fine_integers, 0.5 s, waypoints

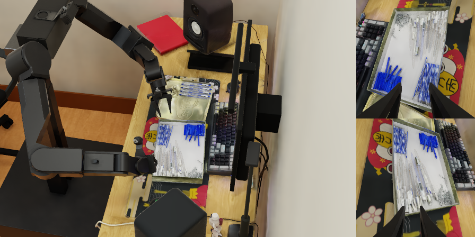R 456 -278 103, 29 70 -65, 91 0 40, 21. L 453 -38 130, 37 -54 -75, -92 -33 -22, 40. Camera 788 -1496 1726, -13 66 -74, 98 19 0
45556,-27756,10337,-17044,-20199,-11606,2094,45326,-3765,13023,21918,-16703,9815,3962

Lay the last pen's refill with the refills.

45544,-27752,10334,-17030,-20217,-11601,2152,45030,-3915,13621,21735,-16629,9934,4048
